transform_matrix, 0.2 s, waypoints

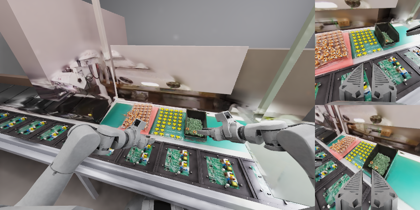R 370 -243 185, 71 31 -63, 39 -92 -2, 33. L 349 65 140, 61 -43 -67, -57 -82 0, 32. Base. Camera -118 27 649, 87 0 -50, 0 -100 0
right matrix: 0.588 0.390 0.709 0.370 0.234 -0.921 0.312 -0.243 0.775 -0.018 -0.632 0.185; gripper: 0.033
left matrix: 0.547 -0.574 0.608 0.349 -0.382 -0.819 -0.429 0.065 0.745 0.003 -0.667 0.140; gripper: 0.032
base: 0.000 0.000 0.000

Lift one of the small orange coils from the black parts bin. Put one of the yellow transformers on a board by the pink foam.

right matrix: 0.637 0.372 0.676 0.395 0.254 -0.928 0.271 -0.242 0.728 -0.001 -0.685 0.172
left matrix: 0.525 -0.640 0.561 0.361 -0.508 -0.765 -0.396 0.034 0.683 -0.077 -0.726 0.127; gripper: 0.033
